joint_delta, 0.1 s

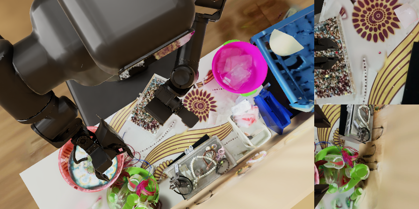R joints 52 -15 5 -116 -10 10 -1, 244 -214 184, 78 15 -60, 17 -99 -3, 105. L joints 19 17 -42 -94 79 29 68, 125 47 57, 0 1 -100, 26 -97 0, 17. Camera 241 -74 1244, -12 8 -99, 55 84 0

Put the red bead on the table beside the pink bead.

L497490490544481487467501
